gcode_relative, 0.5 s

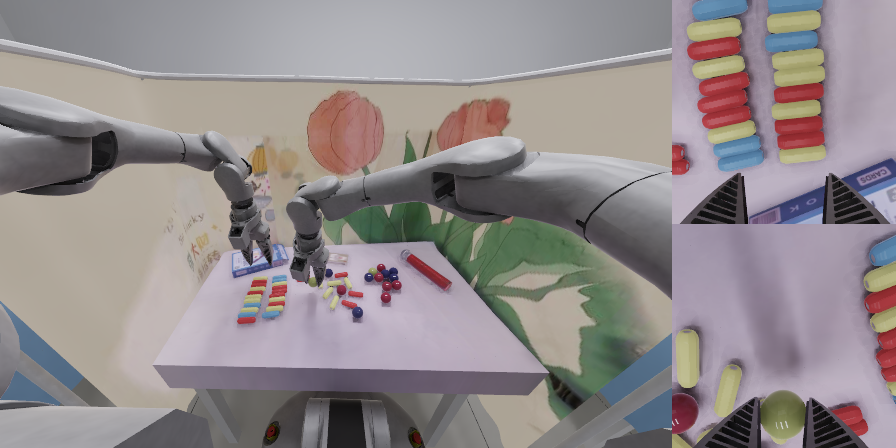R 405 115 64, 26 2 -97, 22 97 8, 34. L 453 306 104, 15 1 -99, -2 100 0, 60. Base. Camera -122 25 579, 88 2 -48, 3 -100 1

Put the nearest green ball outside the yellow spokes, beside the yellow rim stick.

T1 G91 G1 X-1.6 Y1.0 Z-34.8 A0.0 B0.2 C-0.1 S28.9
